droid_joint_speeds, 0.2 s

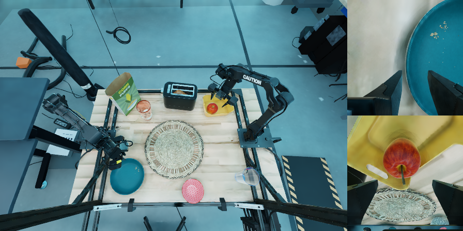R joints -58 95 71 -70 -20 -106, 203 -260 130, -25 24 -94, -67 -74 -1, 80. L joints -38 51 25 -42 4 -48, -124 310 75, -24 -28 -93, -95 -12 28, 25. Camera -264 18 933, 42 0 -91, -1 -100 -1

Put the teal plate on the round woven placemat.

[0.03, 0.07, 0.08, -0.02, 0.13, -0.04, 0.00, 0.00, 0.00, 0.00, 0.00, 0.00, 0.00, 0.68]
